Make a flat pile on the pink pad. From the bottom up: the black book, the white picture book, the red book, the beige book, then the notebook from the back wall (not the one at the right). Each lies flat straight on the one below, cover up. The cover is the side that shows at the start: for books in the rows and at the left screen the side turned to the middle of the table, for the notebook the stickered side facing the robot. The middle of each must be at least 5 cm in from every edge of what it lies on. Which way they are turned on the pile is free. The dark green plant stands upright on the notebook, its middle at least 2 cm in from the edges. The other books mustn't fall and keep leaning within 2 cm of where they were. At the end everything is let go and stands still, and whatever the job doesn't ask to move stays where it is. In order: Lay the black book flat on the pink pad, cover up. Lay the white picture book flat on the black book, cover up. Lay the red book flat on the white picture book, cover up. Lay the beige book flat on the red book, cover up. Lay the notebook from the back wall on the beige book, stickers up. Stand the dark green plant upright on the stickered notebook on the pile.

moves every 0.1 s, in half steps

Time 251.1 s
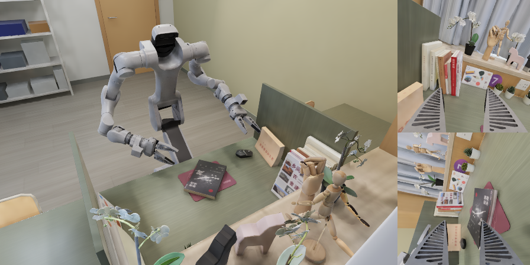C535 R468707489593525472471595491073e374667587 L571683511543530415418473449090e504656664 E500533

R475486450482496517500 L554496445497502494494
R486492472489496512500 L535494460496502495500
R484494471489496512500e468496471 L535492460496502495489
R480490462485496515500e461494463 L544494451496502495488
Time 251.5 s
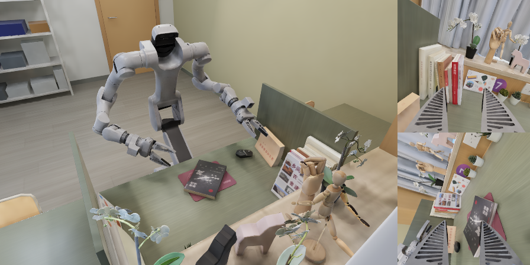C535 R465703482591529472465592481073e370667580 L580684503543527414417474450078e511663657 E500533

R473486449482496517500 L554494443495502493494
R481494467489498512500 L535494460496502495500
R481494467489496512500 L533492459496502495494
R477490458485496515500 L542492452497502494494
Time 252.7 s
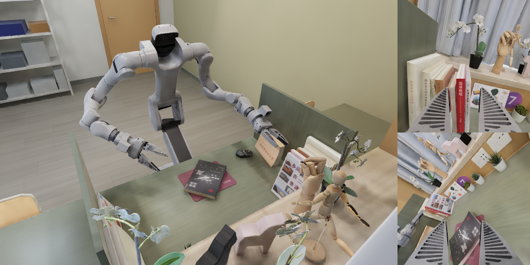C535 R457694464587538470452578460073e359665564 L601683484545519413415477452068e527671638 E500533

R490508490497500505500 L509494484499502497500
R491508491497500505500e488490493 L506496485
R491508491499500506500e486490492 L505496487
R491508491499502506500 L504496488499502497500
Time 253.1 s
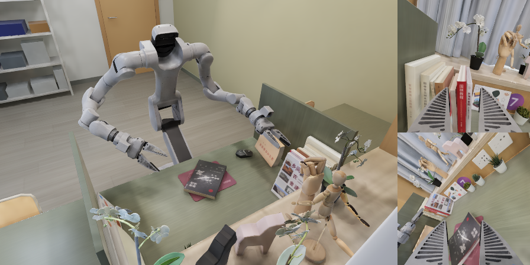C535 R456693463587539470451577458073e357664562 L602683483544519412415478452068e529672636 E500533

R490510490497502505500 L504496488
R490506493 L503496490
R490508493 L498496490
R492510494 L497498494
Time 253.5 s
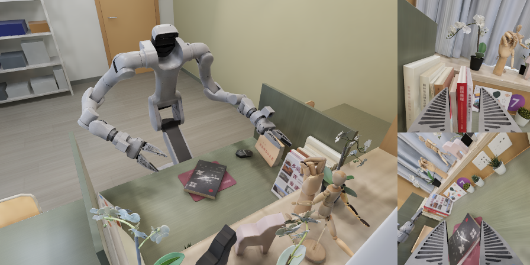C535 R456693462587539469451576457073e357663562 L603683482544518412415478453068e530672635 E500533

R493512496 L496498495
R493512496 L497498496
R493510496 L497498496
R495508497 L497500496
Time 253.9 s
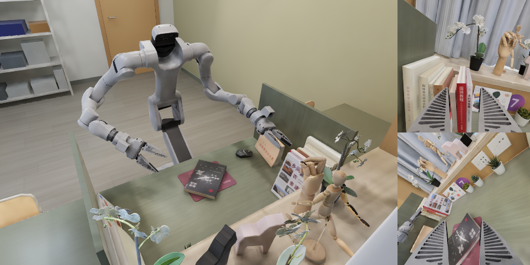C535 R456693462587539469450576457073e357663562 L603683481544518412414479453068e530672635 E500533

R496506498
R496506498
hold
hold
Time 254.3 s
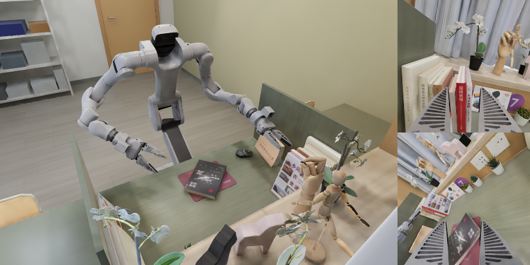C535 R455694462586540469450575458073e357663562 L603683481544518412414479453068e530672634 E500533

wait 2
L509502484
L515504467
L520502463
L520502467
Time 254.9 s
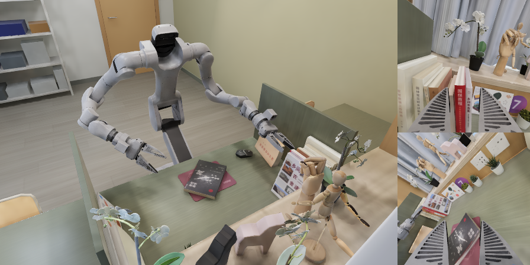C535 R455694462586540469450575458073e357663562 L605684476544518412414479453068e533673629 E500533

L519502469
L517502468
L517502468
L516502470
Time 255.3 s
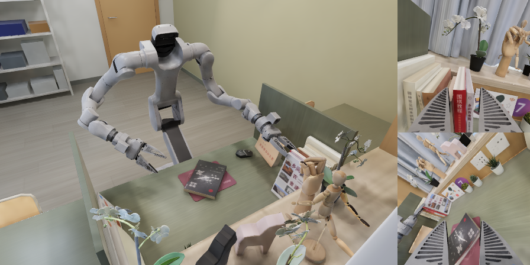C535 R455694462586540469450575458073e357663562 L608686470544518412414479453068e536673624 E500533

L512498482498500499460
L506496494498500499460
L501498498498500499460
L500498500500500500460
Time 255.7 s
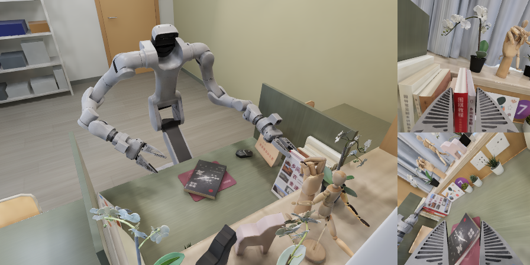C535 R455694462586540469450575458073e357663562 L609686468544517412414479453051e537673622 E500533

L500498500500500500460
L492498514
L488496527
L483498536
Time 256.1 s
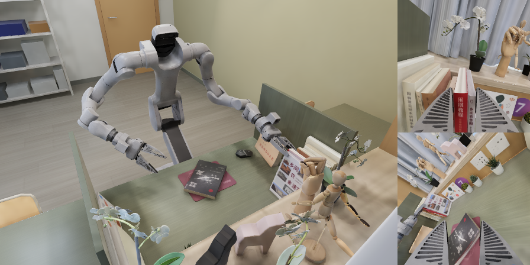C535 R455694462586540469450575458073e357663562 L608685471543518412414479454051e535673625 E500533

L482498538
L483500536
L484500534
L490500522500500500516
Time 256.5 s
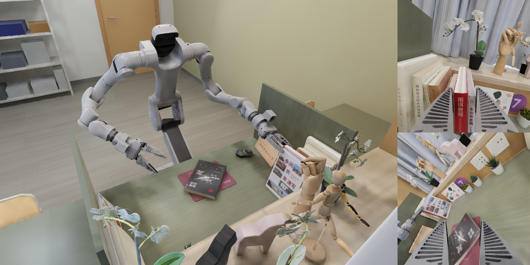C535 R455694462586540469450575458073e357663562 L604685477543518412414479453051e532673631 E500533

L497500510500500500516
L500500504499500502515
hold
hold
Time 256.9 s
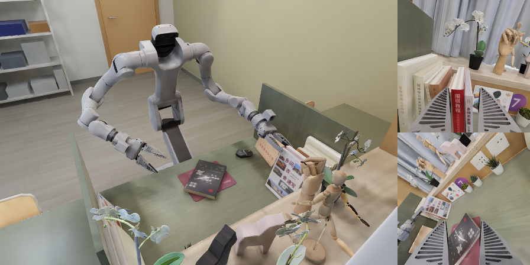C535 R455694462586540469450575458073e357663562 L604685478543518412414479454065e531672632 E500533

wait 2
L489496524
L478492545
L468498555
L464504558
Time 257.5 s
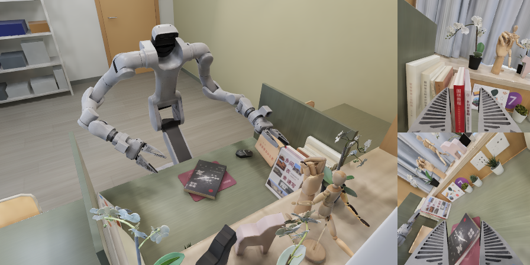C535 R455694462586540469450575458073e357663562 L600683486543517412414479454065e527671639 E500533

L467534532500500500490
L470564505498500499490e462510502
L478564495498498499495e469514490
L483556493499498502491
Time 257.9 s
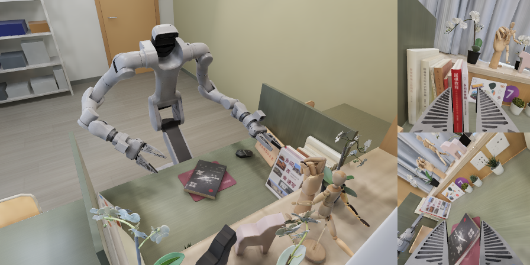C535 R455694462586540469450575458073e357663562 L595693487544515411414479454052e521672641 E500533

L484554491500498500490
L485550490498500499494
L489538492
L494526494
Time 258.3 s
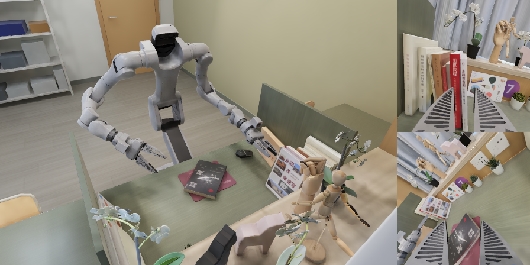C535 R455694462586540469450575458073e357663562 L592701486544515411414478454043e519673639 E500533

L493520492500498500495
L493518492500498500495
L496518495
L497516496
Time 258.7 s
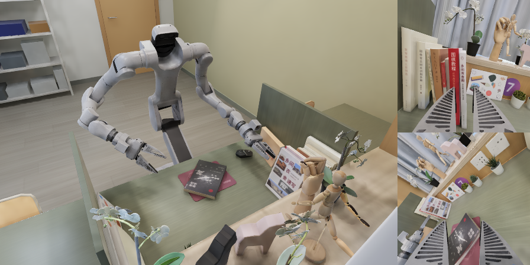C535 R455694462586540469450575458073e357663562 L591705485545515412414478453038e518674638 E500533

L496514495
L496512495
L496512495
L496512495
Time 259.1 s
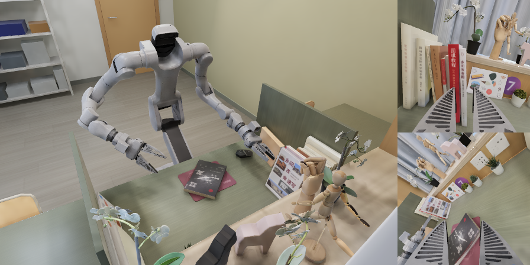C535 R455694462586540469450575458073e357663562 L590707485545515412415478453038e518674637 E500533

L496508495
L497504496
L497502496
L497502496
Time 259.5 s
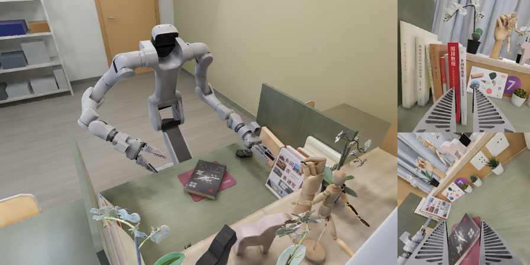C535 R455694462586540469450575458073e357663562 L590708485545515412415478453038e518675636 E500533

hold
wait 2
L509502484497504501500
L516504470496506503500
L521502468
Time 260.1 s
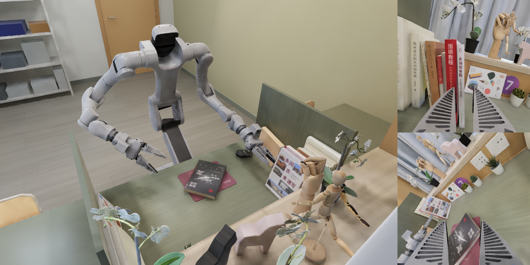C535 R455694462586540469450575458073e357663562 L591708481542514410413477456038e520675633 E500533

L522500471
L517502473
L513504471
L515504472
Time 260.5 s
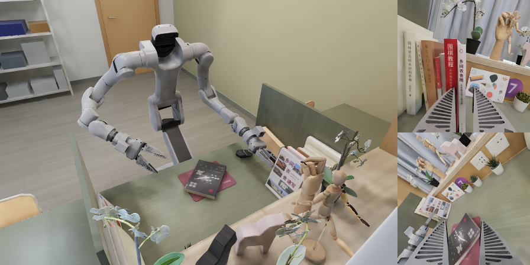C535 R455694462586540469450575458073e357663562 L595709476543513410414476455038e523677628 E500533

L515506472
L511506476
L509504480
L504502488502500501462
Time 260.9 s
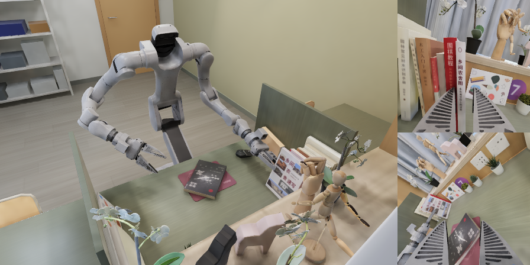C535 R455694462586540469450575458073e357663562 L597709471542513410414476455029e525677624 E500533

L500502496502500501462
L500502500500500500482
L500502500500500500483
L500500500500500500483
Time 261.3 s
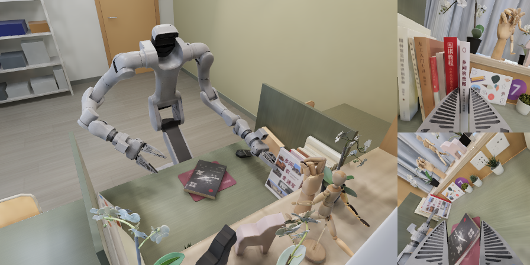C535 R455694462586540469450575458073e357663562 L597709471542514410414476456018e525677624 E500533

L500500500500500500483
L484496512503500499490
L468490526505500498490
L458490545504500502490
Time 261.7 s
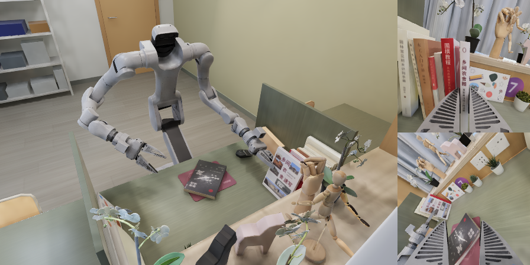C535 R455694462586540469450575458073e357663562 L592708474542516411413478455018e523677628 E500533

L457492559
L470498552500498504490
L467498548496498512490
L456494549493500517490
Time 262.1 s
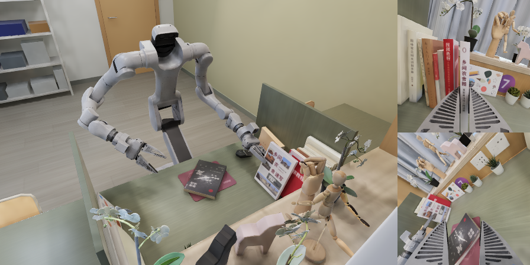C535 R455694462586540469450575458073e357663562 L584708483541517411415472455018e517675637 E500533

L460496540495500513490
L464502524494502520490
L463502514489504528490
L460504508486504534490e468498508
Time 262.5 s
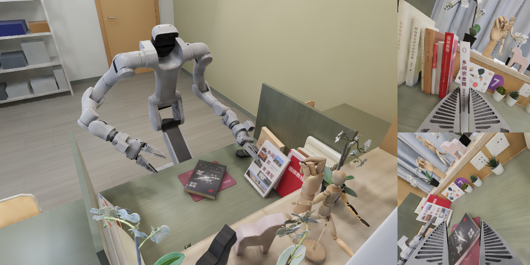C535 R455694462586540469450575458073e357663562 L576709487536519409420457459018e511673642 E500533

L464508503488504535490e471500503
L469508499488506535490
L470508497488506535490
L472508497488506535490
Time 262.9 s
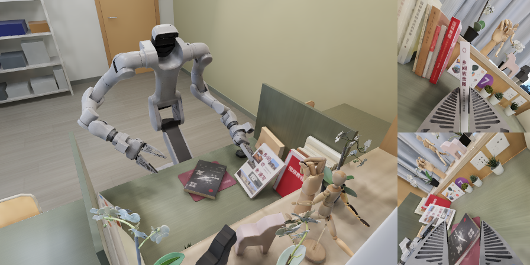C535 R455694462586540469450575458073e357663562 L569711487528520406432435466018e508673642 E500533

L473504495489508533490
L473500495489508533490
L472500494491510534490
L472504492493512530490
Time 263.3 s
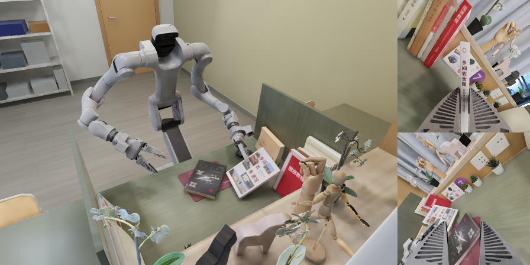C535 R455694462586540469450575458073e357663562 L562713486517520403448419474018e509673642 E500533

L478506490494512524490
L484504491495510518490
L491498495496506512490
L494492494497504510490
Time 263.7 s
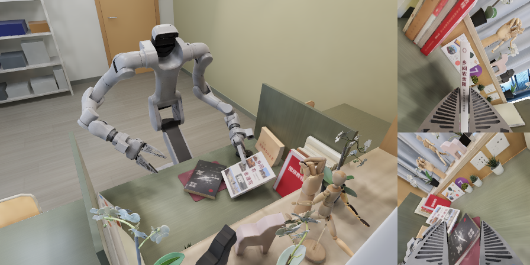C535 R455694462586540469450575458073e357663562 L558715485508520402456413479018e512674640 E500533

L495490493497506510490
L495492493497506510490
L497490494498506508490
L494488494498506508490
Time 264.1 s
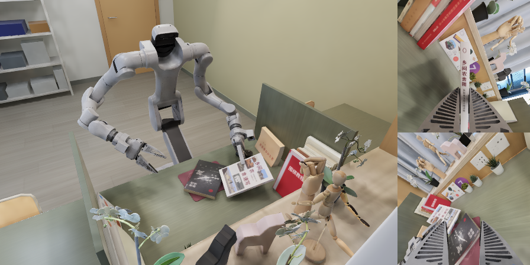C535 R455694462586540469450575458073e357663562 L556715484503520402461410481018e514674639 E500533

L497490494498506508490
L498492495498504508490
L504492497
L505492498
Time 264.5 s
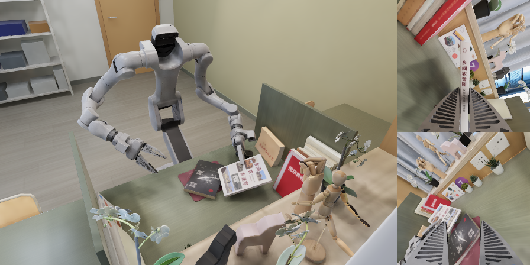C535 R455694462586540469450575458073e357663562 L555715483499520402464409482018e516674638 E500533

L505492498
L504492500
L504494500
L503496499
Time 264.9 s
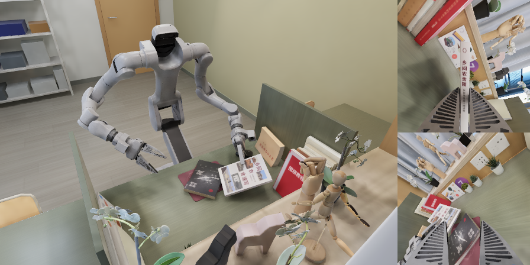C535 R455694462586540469450575458073e357663562 L556714483499519402464408482018e516674638 E500533

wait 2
L475486505501504507490
L451474508500510516490
L429480514503512520490
L423492516503512520490
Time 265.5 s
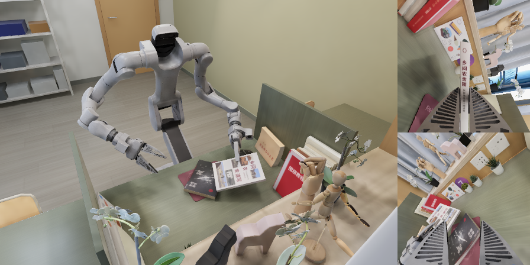C535 R455694462586540469450575458073e357663562 L546709485492519402473405484018e515673640 E500533

L423496516504512518490
L424504514504512518490
L422508515502512517490
L419512516502512517490
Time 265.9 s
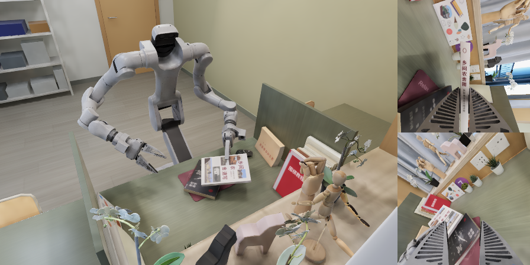C535 R455694462586540469450575458073e357663562 L533709487482518403483403484018e512673642 E500533

L421518516504510518490
L421524516504510518490
L423526517502510517490
L431536515501508514490
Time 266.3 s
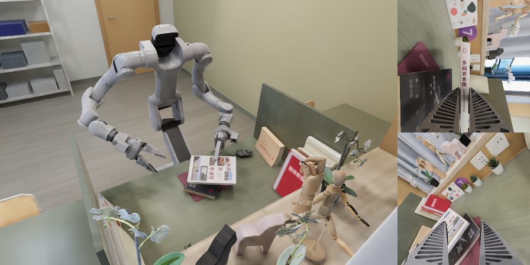C535 R455694462586540469450575458073e357663562 L519713490474517405493402484018e510673643 E500533

L439548513502508513490
L463552510502504508490
L486544506
L497538501
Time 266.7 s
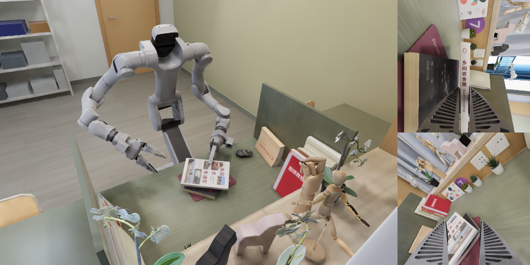C535 R455694462586540469450575458073e357663562 L513721491471517406498401483018e510673642 E500533

L496540498
L496522498500502500519
L496504500500502500519
L495494502500502500537
